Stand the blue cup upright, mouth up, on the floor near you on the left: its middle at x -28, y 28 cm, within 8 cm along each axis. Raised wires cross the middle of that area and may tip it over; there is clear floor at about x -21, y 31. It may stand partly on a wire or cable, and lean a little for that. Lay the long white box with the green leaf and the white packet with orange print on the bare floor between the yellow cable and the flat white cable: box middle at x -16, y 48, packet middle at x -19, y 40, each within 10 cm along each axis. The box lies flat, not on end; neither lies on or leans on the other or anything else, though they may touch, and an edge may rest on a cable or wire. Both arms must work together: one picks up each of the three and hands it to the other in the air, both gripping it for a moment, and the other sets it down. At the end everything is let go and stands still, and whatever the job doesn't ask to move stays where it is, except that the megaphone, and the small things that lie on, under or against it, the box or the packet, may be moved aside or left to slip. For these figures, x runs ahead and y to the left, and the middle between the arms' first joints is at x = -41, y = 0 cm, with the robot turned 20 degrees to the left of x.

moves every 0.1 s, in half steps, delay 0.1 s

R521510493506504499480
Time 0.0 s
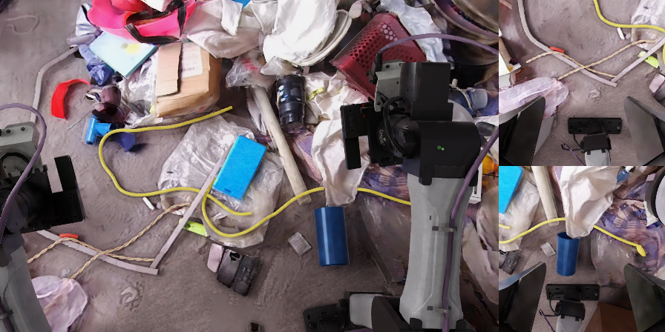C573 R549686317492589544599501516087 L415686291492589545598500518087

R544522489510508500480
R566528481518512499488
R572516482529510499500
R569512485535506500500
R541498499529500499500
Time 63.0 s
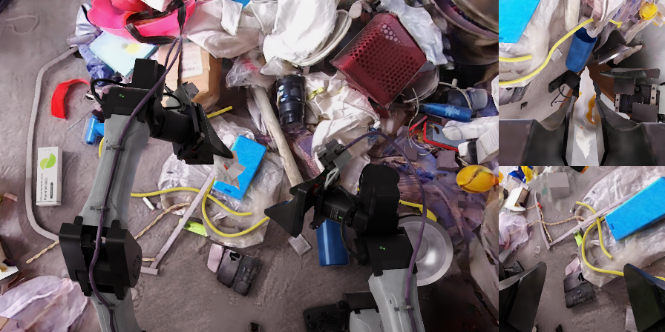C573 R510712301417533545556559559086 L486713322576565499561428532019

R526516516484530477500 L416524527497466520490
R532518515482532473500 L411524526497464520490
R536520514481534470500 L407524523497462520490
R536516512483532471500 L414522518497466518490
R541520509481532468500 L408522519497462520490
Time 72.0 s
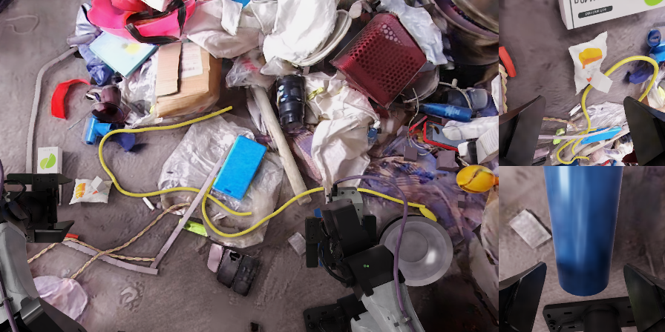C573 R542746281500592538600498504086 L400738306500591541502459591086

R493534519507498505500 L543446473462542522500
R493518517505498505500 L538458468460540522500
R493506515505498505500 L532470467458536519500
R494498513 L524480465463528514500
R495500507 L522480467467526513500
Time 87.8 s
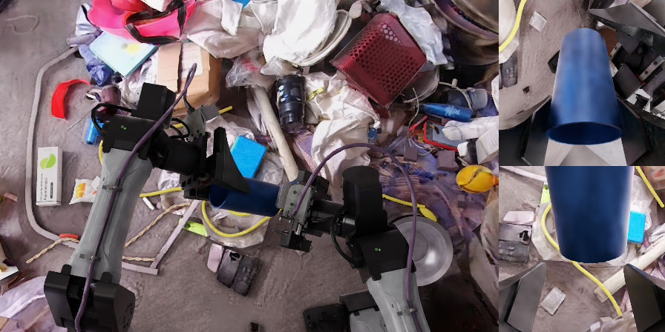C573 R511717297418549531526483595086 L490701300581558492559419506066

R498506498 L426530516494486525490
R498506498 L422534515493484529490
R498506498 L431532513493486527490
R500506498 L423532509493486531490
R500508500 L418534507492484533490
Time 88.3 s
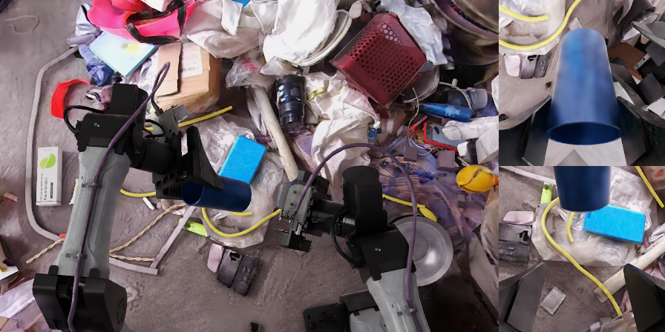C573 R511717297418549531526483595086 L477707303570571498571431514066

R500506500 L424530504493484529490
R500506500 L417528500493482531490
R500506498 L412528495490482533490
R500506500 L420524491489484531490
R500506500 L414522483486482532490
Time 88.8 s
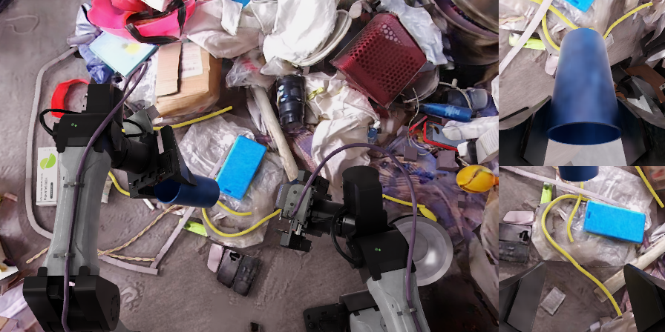C573 R511717297418549531526483595086 L462713306554584504581446523066

R500506500 L410520479486480534490
R500506500 L417518478487480530490
R500506498 L412516471486480532490
R500506498 L408514466486480534490
R500506498 L417508466486480532490
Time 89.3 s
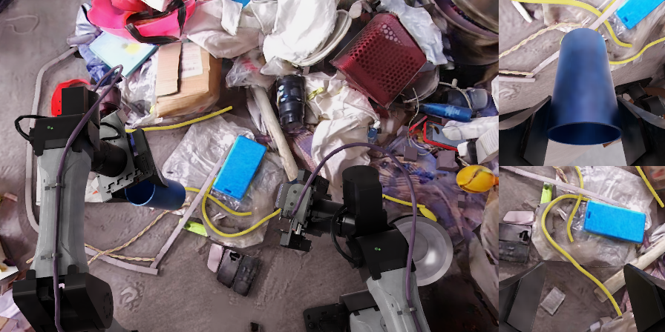C573 R511717297418549531526483595086 L447717306537593505587464533066

R500506498 L411506461486480532490
R500506498 L408506456484478534490
R500506498 L414504455485480532490
R500506498 L415514453483480532490
R500506498 L415522451483480532490
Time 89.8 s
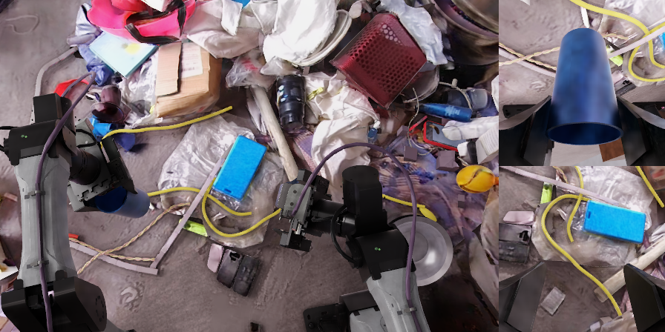C573 R511717297418549531526483595086 L431719302518598504588482545066

R500504498 L432520456486484526490
R500504498 L450534471490488521490
R500504498 L470540487498494514490
R500504498 L479546492500494510490
R500504498 L480534499503496509490
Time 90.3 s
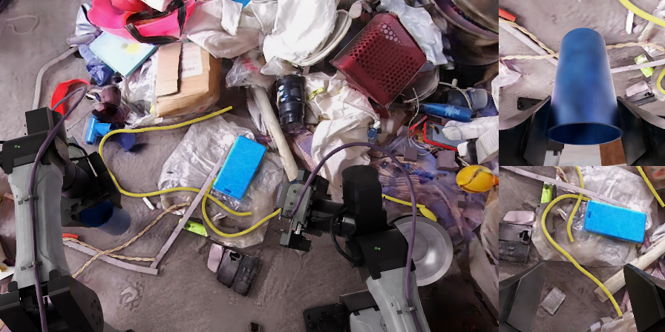C573 R511717297418549531526483595086 L424725296508600496586495551066

R500504498 L481526503505496509490
R500504498 L483522505505496507490
R502504498 L484522501503496507490
R502504500 L486520500501496504490
R502504500 L486514498501496504490
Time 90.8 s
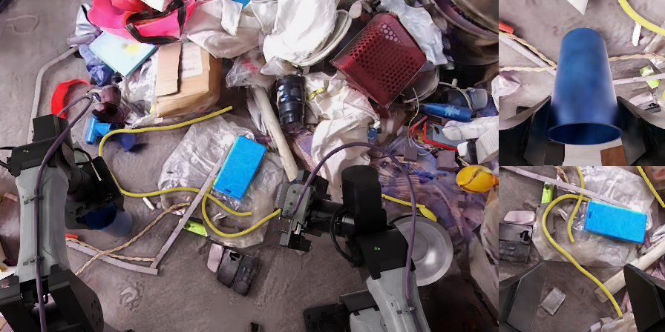C573 R510717297418549530525483595086 L423733296506600497586496551066

L486514498501496504490
L487516496501496504490
L487518496499496504490
L487512496499496504490
L486506498501496504490
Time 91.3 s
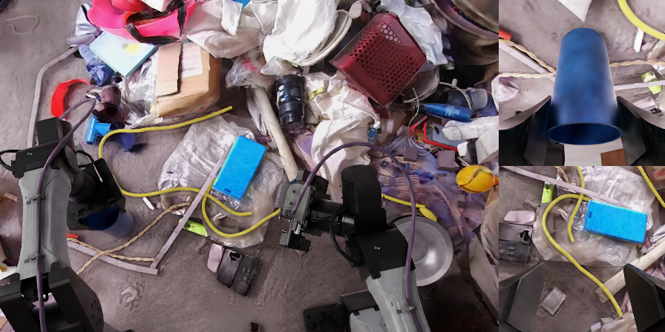C573 R510717297418549530525484595086 L423736296506600497586496551066

L487504496499496504490
L487504494499496504490
L487502492499496504490
L487502492497496504490
L489500492497496504490
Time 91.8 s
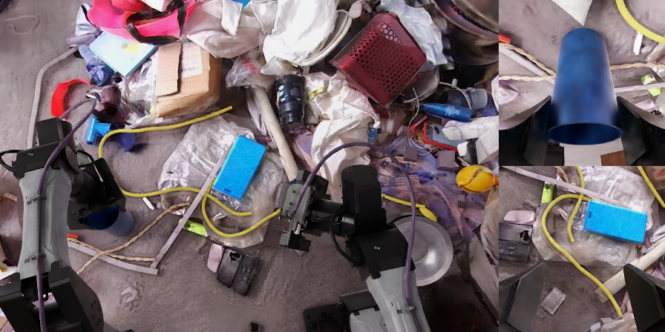C573 R510717297418549530525483595086 L423736297506600498586496551066

L489500492499496504490
L487500494499496504490
L487500492499496504490
L487500494499496504490
L487500492497496504490
L487500492497496504490
L489500492497496504490
L489506492499496504490
L487512492497496504490
L487510492497496504490
L487510494497496504490
L487510494497496504521
L487510492497496504521
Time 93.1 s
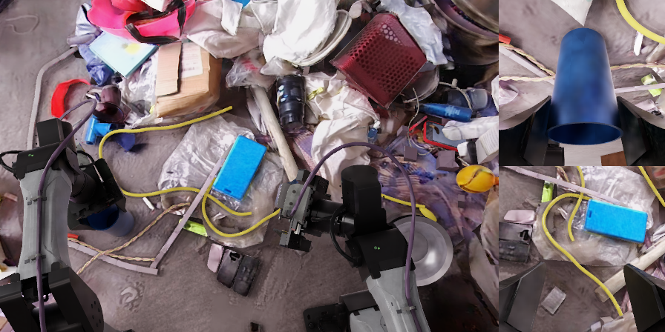C573 R511717297419550530525484595086 L423737297506600498586496551068

L489510492497496504517
L489508494497496504500
L487506494497496504500
L487506494497496504500
L489506494497496504500
L489484494497496504500
L489464494497496504500
L489440492
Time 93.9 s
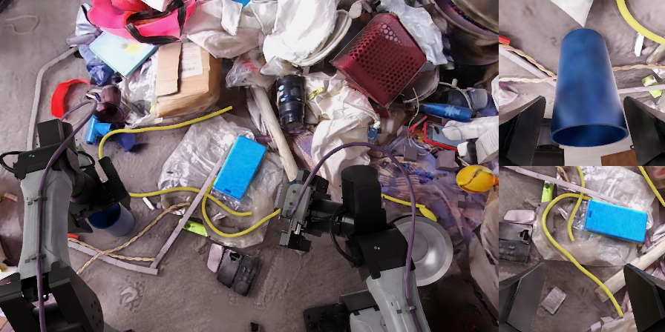C573 R511717297419550530525484595086 L423737297506600498586496551086

L489420492
L494418477505500509500
L498424461508504512500
L503428448515510517500
L507432446519516521500
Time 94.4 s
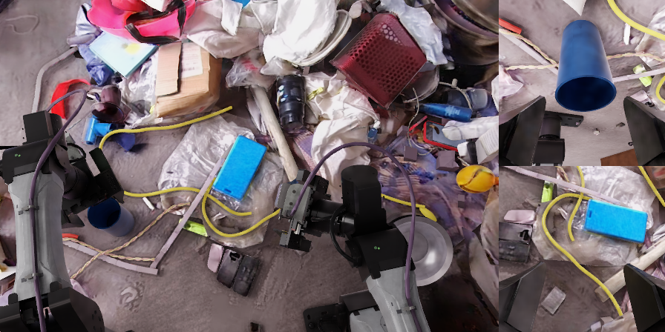C573 R511717297419550530525484595086 L422724297502600507586495551086

L506452450513516520500
L504468462509516518500
L496490475502510512500
L493504483496506510500
L492506488495504507500
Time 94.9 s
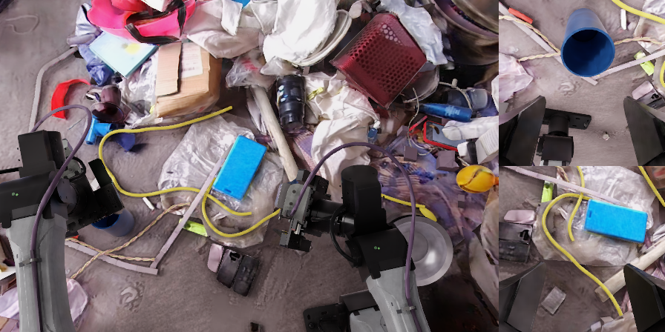C573 R511717297419550530525484595086 L424714291495598519590496544086

L491506492495504505500
L493504493495504505500
L493504493495504505500
L493504493495504505500
L493504493495502505500
L493504493495502505500
L493504493495502505500
L493504493495502505500
L493504493495502505500
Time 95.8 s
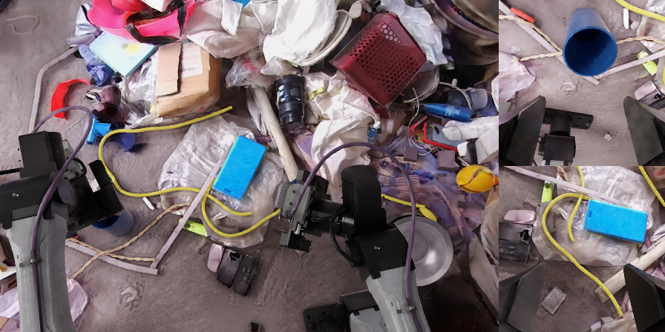C573 R511717297419550530525484595086 L424714291494598519590497544086

L495504493
L497504493
L499504496
L501504496
L500504498
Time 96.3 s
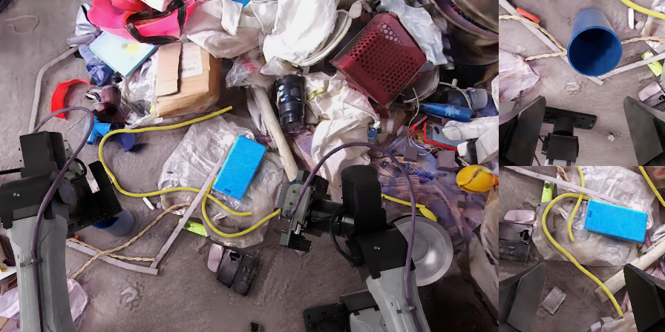C573 R511717297419550530525484595086 L423714290492598518590500543086

L502504498
L502504498
L502504498
hold
hold
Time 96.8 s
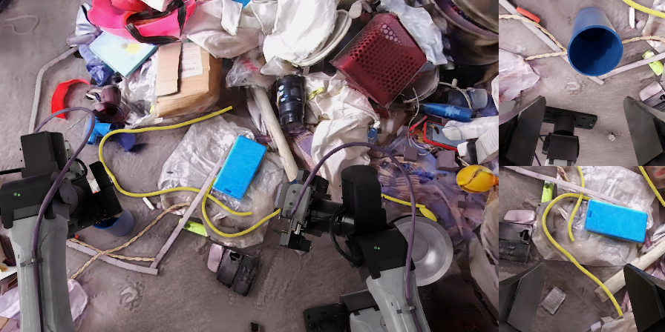C573 R511717297419550530525484595086 L423714290491598517590500543086

hold
hold
hold
hold
hold
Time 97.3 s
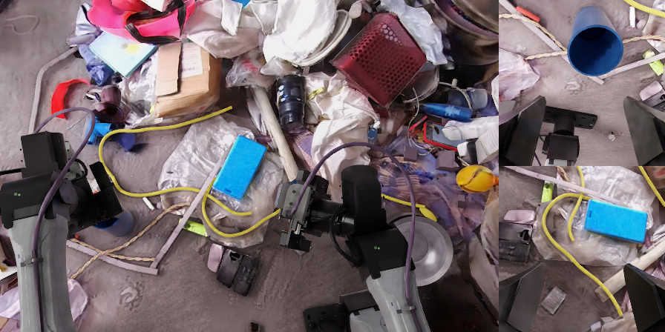C573 R511717297419550530525484595086 L423715290492598517590500543086

hold
hold
hold
hold
hold
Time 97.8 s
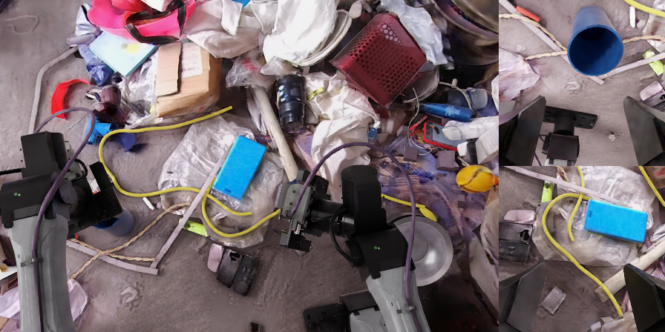C573 R511717297419550530525484595086 L423715290492598517590500543086

done
